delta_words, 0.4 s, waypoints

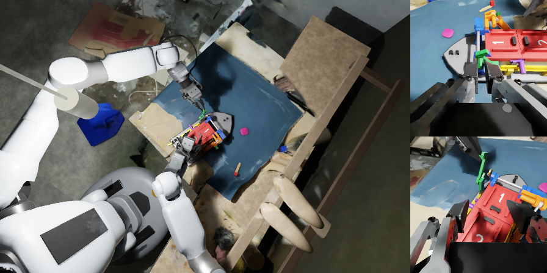R -44 959 137, 31 62 72, 92 0 -40, 60. L -8 967 258, 47 65 -60, -80 4 -60, 12. Camera 1087, 0 99 13, 100 0 0

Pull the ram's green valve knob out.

R right 11 up 5 near 10 tipnear 4 ccw 6 tipright 2 open 1 L left 13 up 16 away 17 tipaway 0 open 3
